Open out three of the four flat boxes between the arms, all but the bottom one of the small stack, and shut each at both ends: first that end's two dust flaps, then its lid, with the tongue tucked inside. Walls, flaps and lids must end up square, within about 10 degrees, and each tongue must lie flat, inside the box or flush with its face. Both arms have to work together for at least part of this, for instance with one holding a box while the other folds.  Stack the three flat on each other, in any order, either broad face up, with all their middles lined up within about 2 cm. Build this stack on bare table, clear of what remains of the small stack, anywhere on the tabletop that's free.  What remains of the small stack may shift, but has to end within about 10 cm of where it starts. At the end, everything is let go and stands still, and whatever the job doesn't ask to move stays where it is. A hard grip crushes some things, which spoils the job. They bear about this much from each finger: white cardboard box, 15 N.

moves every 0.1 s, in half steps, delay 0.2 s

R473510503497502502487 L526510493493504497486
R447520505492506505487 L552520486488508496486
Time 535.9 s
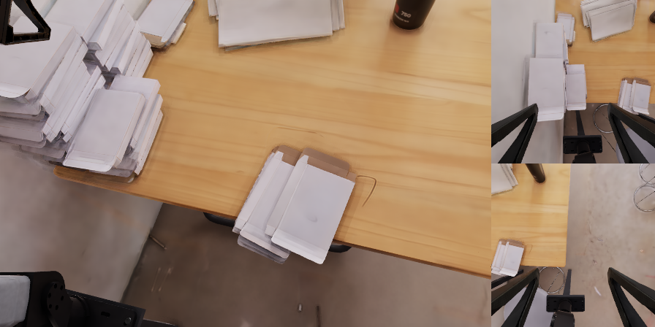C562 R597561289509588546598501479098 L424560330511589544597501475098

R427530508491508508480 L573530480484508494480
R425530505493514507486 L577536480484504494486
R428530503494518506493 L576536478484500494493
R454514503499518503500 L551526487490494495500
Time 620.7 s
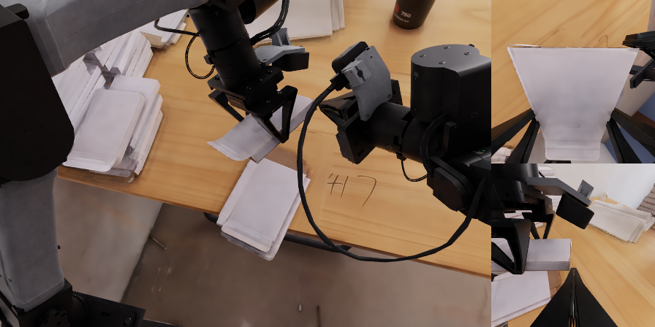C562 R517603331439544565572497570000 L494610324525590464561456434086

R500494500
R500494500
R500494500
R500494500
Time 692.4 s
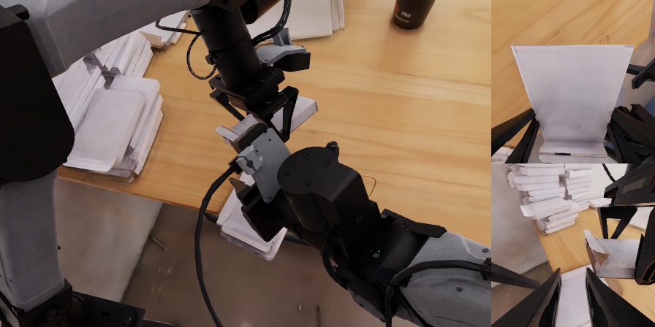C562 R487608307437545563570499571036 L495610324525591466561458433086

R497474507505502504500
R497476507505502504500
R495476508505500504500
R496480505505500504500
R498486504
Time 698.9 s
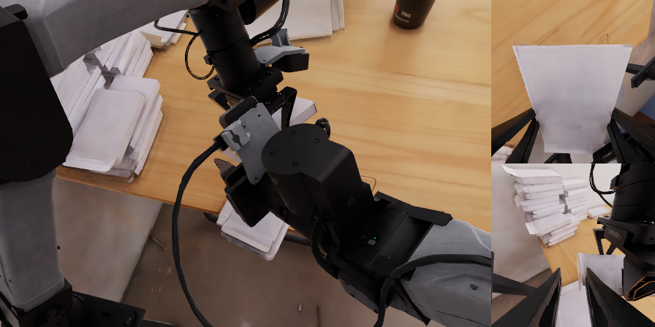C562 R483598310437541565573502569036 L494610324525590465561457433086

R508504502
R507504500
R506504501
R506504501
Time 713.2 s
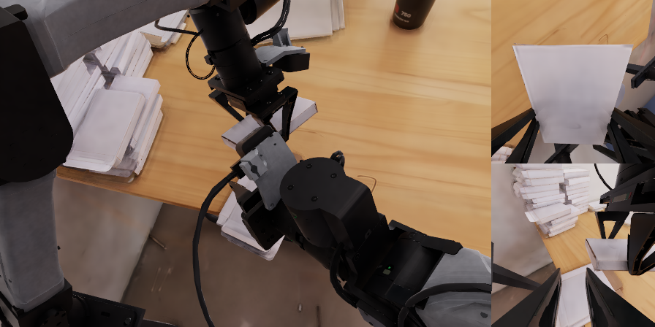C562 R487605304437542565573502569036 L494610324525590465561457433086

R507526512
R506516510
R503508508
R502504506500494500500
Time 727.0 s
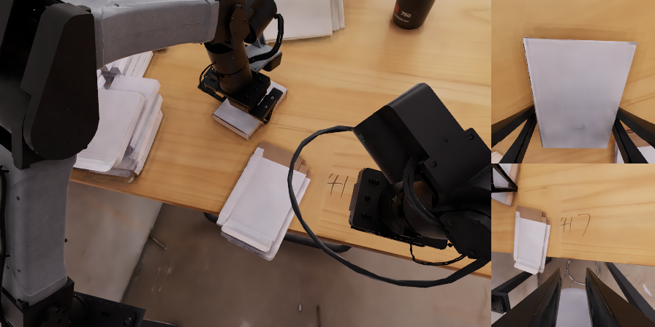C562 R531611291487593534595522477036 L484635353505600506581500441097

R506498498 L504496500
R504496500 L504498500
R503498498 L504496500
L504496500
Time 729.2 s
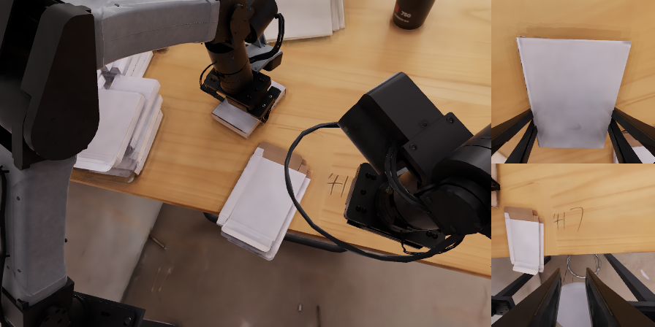C562 R531611290492596526592517466036 L484635353505600506581500441087

hold
hold
hold
R502502499490510499500 L500502500500500500514
R502502499478520499500 L500504500500500500511
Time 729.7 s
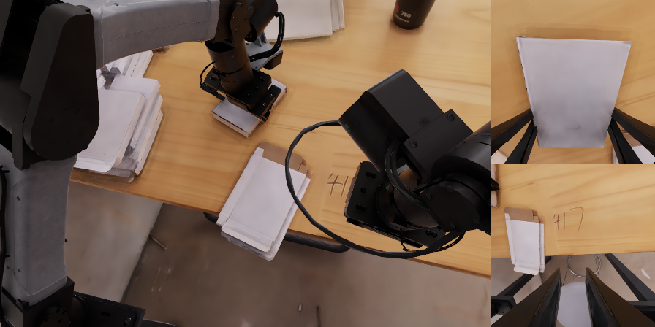C562 R531611290492596525592517465036 L485634353505600507581500441087

R498502501484518501500 L499502498500500500507
R495500503492512503500 L496504498
R496498498498506501500 L498504497
L498504497
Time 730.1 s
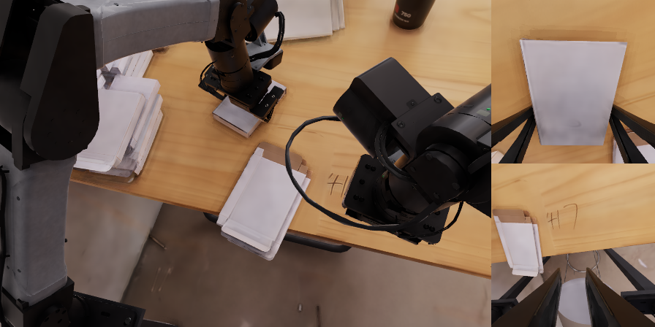C562 R532611290495598517589512457036 L485634353505600507581500441097

L498504497
L498504497
L498502497
L498504497
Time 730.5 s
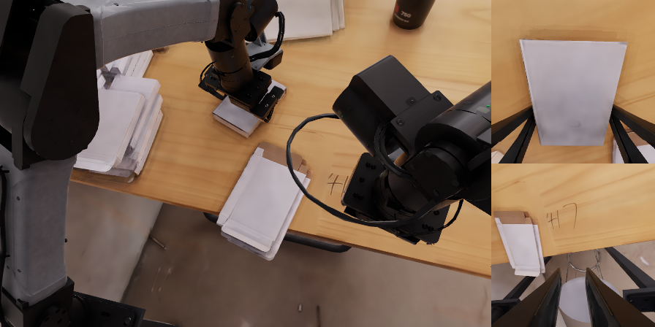C562 R531611290495598517588512455036 L485634353505600507581500441097

L498504497
L496502498
hold
hold
hold
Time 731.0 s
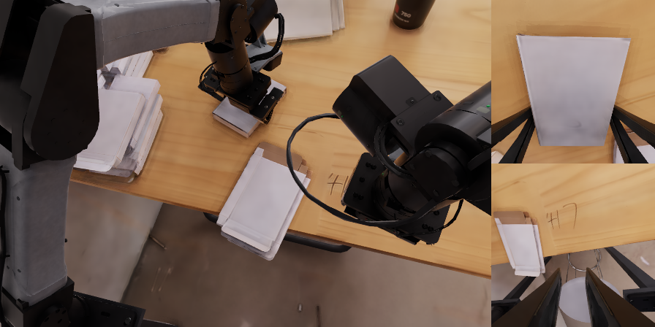C562 R531611290495598517588512455036 L484635353505600506581500441097

R492504505500500500494 L501490502
R480506510500500500494 L501480502
R466510517500500500491 L501464502
R452512521501498502493 L502446503
R447516524503498501490 L507426512505500497500
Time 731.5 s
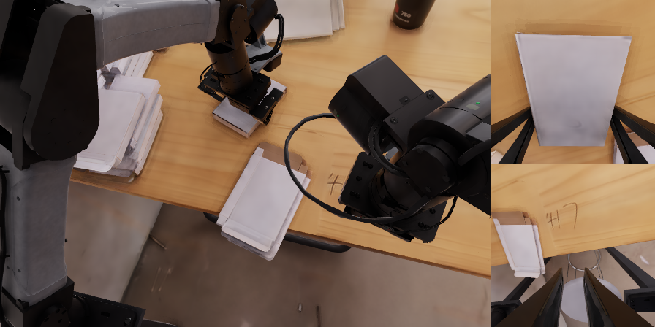C562 R530612291496599516588511454029 L484635352504600505581500441097

R445518525504500502493 L515410519510500494500
R447522524504500502490 L508418495506496484500
R449524525504502502493 L502428466499492477500
R456524521503502501493 L492438434495490473468
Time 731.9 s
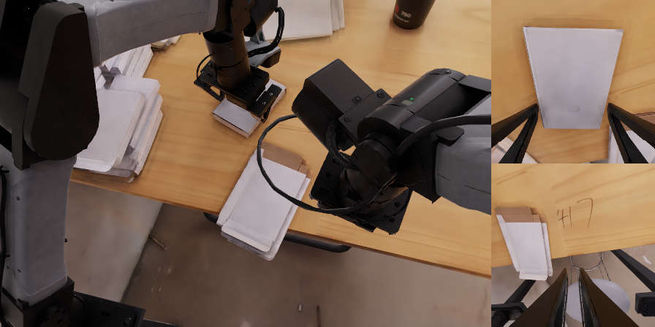C562 R523615294495599515589511455017 L483630351502600502581499441097

R462522519 L492448427493488471468
R466518517 L489456419491488475484
R476510515 L497464447494490480500
R475512513506500501495 L497470447494490480460
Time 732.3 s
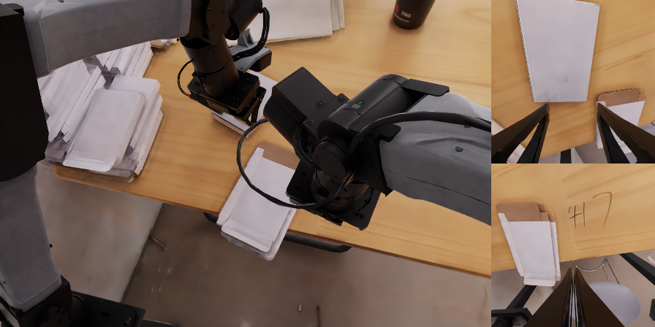C562 R516620296495599514588511455006 L481625340512599498583489445066

R472516515506498501495 L496478438494490480460
R467520516 L490480424492492479481
R477516512 L498474444495494482500
R483510511 L503480456497494483474
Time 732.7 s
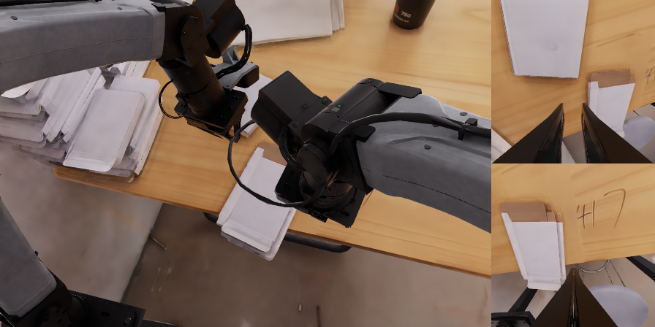C562 R512623298495599515588511455000 L478625328520598494585480451026

R486504511 L505490464497494483474
R485504510 L501496461496496486493
R486504509 L503492467499496487500
R488504507 L505488473500496488500
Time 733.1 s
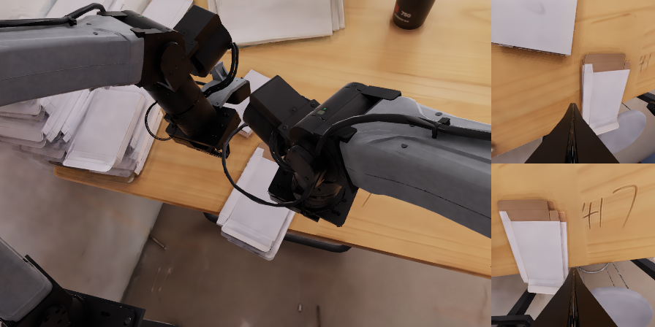C562 R511624299495599514588511455000 L477625321525596492585474454000

R488504507 L506484480500498488500
R488502507 L505486482500498488500
R488502507 L506488484501498490500
R488502507 L505486485501498490500
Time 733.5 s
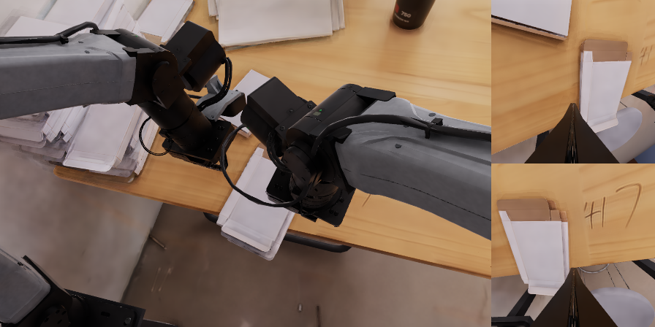C562 R510625299495599514588511455000 L476627317528595490585470456000

R488504507 L505486485501498490500
R488502507 L506484491502500492500
R490502506 L507482496503500493500
R491500508 L509480499503500493500
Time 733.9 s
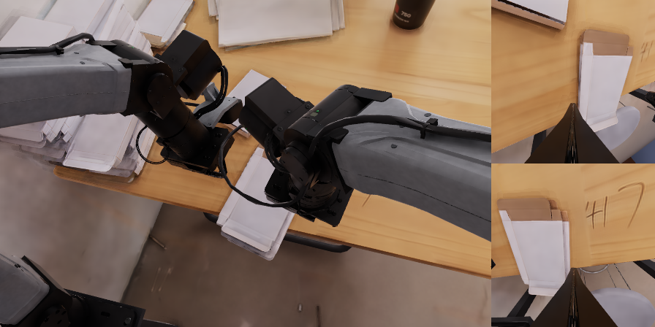C562 R510625299495599514588511455000 L475628314530595489585468457000

R493500507 L507480500503500493500
R493500507 L508482502505500492500
R495500503 L508482502505500492500
R497500502 L506484501504500495500
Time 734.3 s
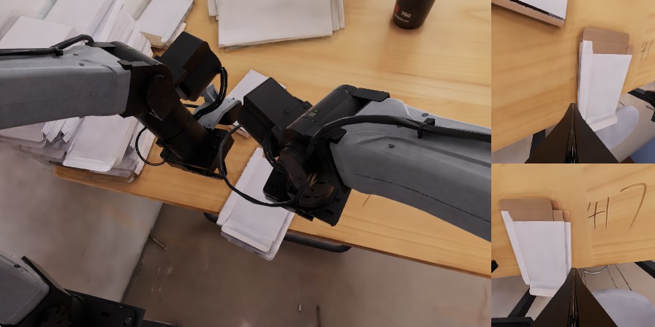C562 R509625300495599515588512455000 L476628314531594489585467458000

L504490500
hold
hold
hold
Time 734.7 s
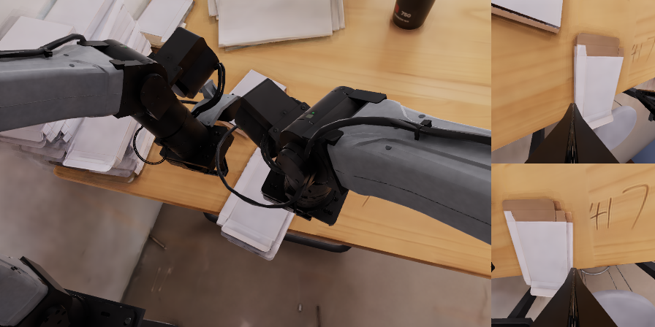C562 R509625300495599516589512455000 L477626314533594491584466457000

hold
R498510501 L504508500
R497518502 L506516498
R497528499 L508526497498502501500
R501532494498502497500 L502534496
R506534491 L502538496
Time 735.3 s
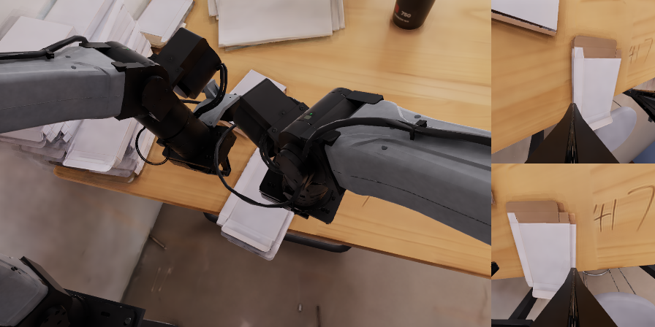C562 R508626302494598518589514456000 L478626314535593492583466456000

R511532488 L497540492493502504500
R514532484495502496500 L496540490493502504500
R517536482494502494500 L496540493494500506500
R517532482494500494500 L496536493494500506500
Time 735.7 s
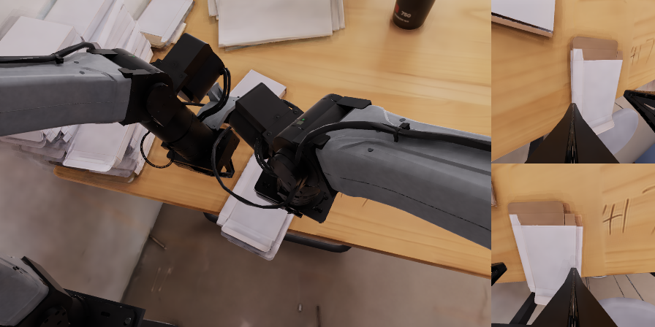C562 R506629303493598520588516455000 L479628314536593493582465456000

R519532481491500494500 L495536492494500506500
R518530479494500494500 L494536494494500506500
R516526480494500494500 L492534495494500506500
R518524479492500495500 L492530495494500506500
